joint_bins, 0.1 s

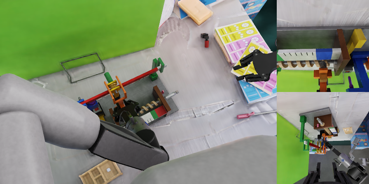R joints 32 99 -64 -98 -124 20 -61, 301 -306 271, 16 80 -57, -98 19 0, 25. L joints -86 1 140 -111 50 56 -78, 362 38 133, 72 11 -68, -15 99 0, 16. Camera 117 64 928, 32 -11 -94, -32 -95 0

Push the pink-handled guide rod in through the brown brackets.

128 128 128 128 128 128 128 90 131 130 126 129 134 125 125 0
